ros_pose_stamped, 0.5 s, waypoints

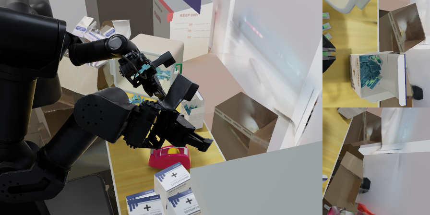R 356 -332 296, 78 20 -59, 26 -97 1, 107. L 412 38 108, 55 -7 -83, -12 -99 1, 6. Camera 55 -836 877, 27 71 -65, 93 -36 0
right_pose: {position: {x: 0.3558, y: -0.3316, z: 0.2959}, orientation: {x: -0.883, y: -0.116, z: -0.452, w: 0.056}}
right_gripper: {position: 0.1066}
left_pose: {position: {x: 0.4116, y: 0.0383, z: 0.1080}, orientation: {x: 0.956, y: -0.057, z: 0.287, w: 0.021}}
left_gripper: {position: 0.0064}

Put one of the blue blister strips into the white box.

left_pose: {position: {x: 0.4640, y: -0.0015, z: 0.1302}, orientation: {x: 0.954, y: -0.041, z: 0.297, w: 0.013}}
left_gripper: {position: 0.0005}
